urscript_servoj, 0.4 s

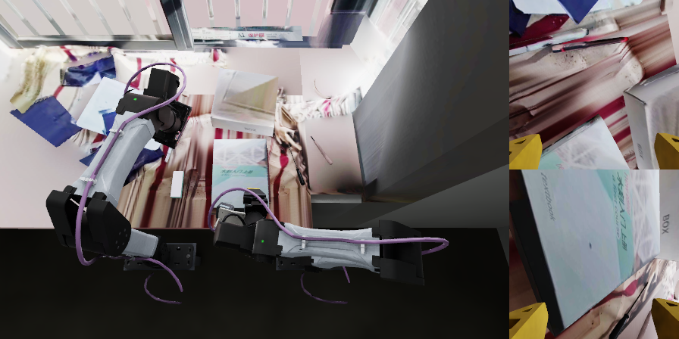R joints 81 64 36 -45 42 -11, 140 -44 103, 69 11 -71, 72 -11 69, 67. L joints -12 91 80 -57 -5 -78, 357 171 173, 38 2 -93, 86 -39 34, 71. Camera -38 -43 863, 35 -2 -94, 0 -100 2
servoj([1.4199, 1.1239, 0.6250, -0.7862, 0.7315, -0.1947]) # right
rq_move(71) # right
servoj([-0.2035, 1.5822, 1.3883, -1.0033, -0.0895, -1.3620]) # left
rq_move(60) # left

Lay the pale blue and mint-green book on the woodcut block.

servoj([1.1358, 1.1165, 0.7435, -1.0833, 0.3957, -0.2204]) # right
rq_move(59) # left
